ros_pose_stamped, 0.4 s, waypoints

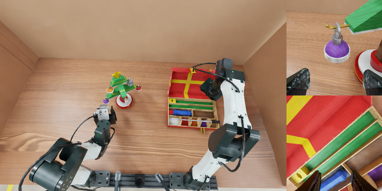R 424 -345 169, 22 -4 -98, -70 -70 -13, 36. L 345 203 106, 95 16 -28, 16 -99 -2, 55. Camera 54 -19 862, 45 2 -89, 3 -100 -1
right_pose: {position: {x: 0.4239, y: -0.3455, z: 0.1689}, orientation: {x: -0.917, y: 0.384, z: -0.107, w: 0.025}}
right_gripper: {position: 0.0361}
left_pose: {position: {x: 0.3453, y: 0.2028, z: 0.1055}, orientation: {x: -0.799, y: -0.060, z: -0.596, w: 0.054}}
left_gripper: {position: 0.0553}

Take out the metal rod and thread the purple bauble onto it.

right_pose: {position: {x: 0.3382, y: -0.4022, z: 0.1307}, orientation: {x: -0.775, y: 0.628, z: 0.017, w: 0.070}}
right_gripper: {position: 0.0372}
left_pose: {position: {x: 0.3528, y: 0.2018, z: 0.1125}, orientation: {x: -0.792, y: -0.066, z: -0.605, w: 0.053}}
left_gripper: {position: 0.0554}
